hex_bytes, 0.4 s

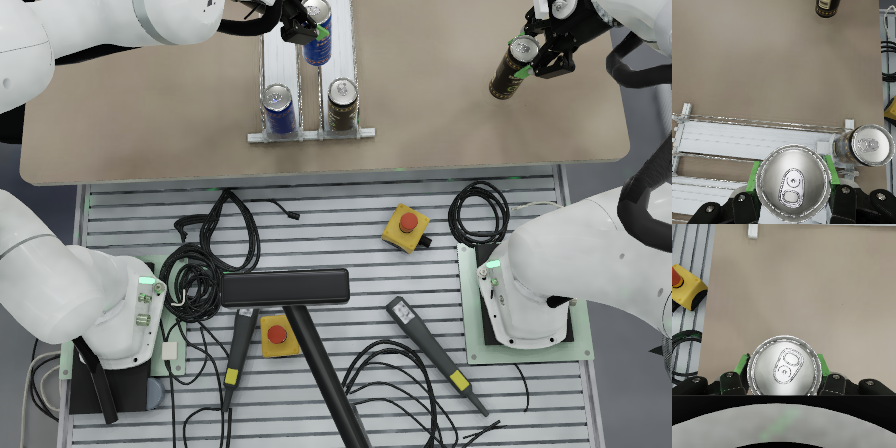R 322 842 496, -48 87 -4, -8 0 100, 54. L -26 775 524, 56 82 12, 22 0 -98, 52. Camera 992, 1 97 23, 100 -1 0

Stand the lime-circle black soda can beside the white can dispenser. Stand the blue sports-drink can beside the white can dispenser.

9568488C1800800800D5D5A5786655800800800DB7
